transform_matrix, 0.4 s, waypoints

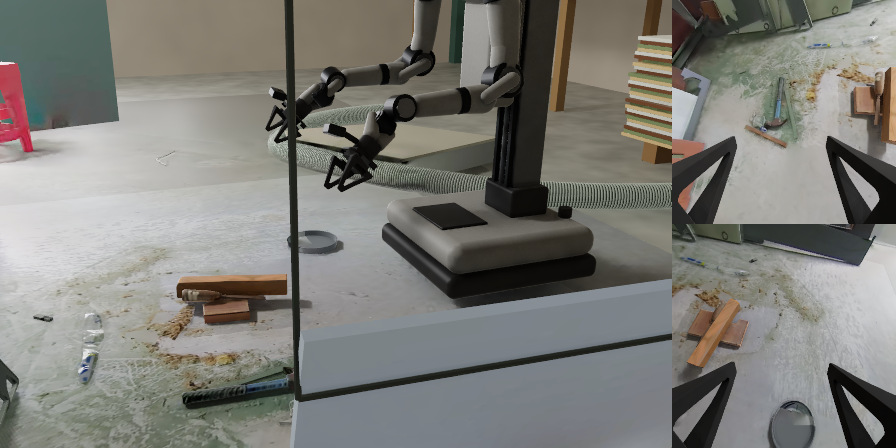R 589 -273 437, 75 -11 -65, 3 -98 20, 89. L 589 288 432, 73 15 -66, 2 -98 -21, 89. Base. Camera 1089 1694 882, -31 -89 -34, -94 34 0
right matrix: 0.662 0.033 0.749 0.589 0.174 -0.979 -0.110 -0.273 0.730 0.203 -0.653 0.437; gripper: 0.089
left matrix: 0.681 0.017 0.732 0.589 -0.142 -0.978 0.154 0.288 0.718 -0.209 -0.664 0.432; gripper: 0.089
base: 0.000 0.000 0.000

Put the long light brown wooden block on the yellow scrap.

right matrix: 0.662 0.033 0.749 0.589 0.173 -0.979 -0.110 -0.273 0.729 0.203 -0.653 0.437
left matrix: 0.679 0.016 0.734 0.589 -0.143 -0.978 0.154 0.288 0.720 -0.209 -0.662 0.432; gripper: 0.090
base: 0.020 -0.002 0.000
